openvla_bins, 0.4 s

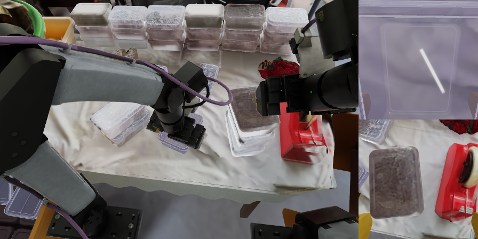R 217 -40 442, 1 1 100, 100 -7 -1, 93. L -3 44 631, 12 43 90, 90 34 -28, 90. Camera 566, -5 -58 -81

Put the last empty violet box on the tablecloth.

128 128 128 128 128 128 255 128 128 128 128 128 128 230
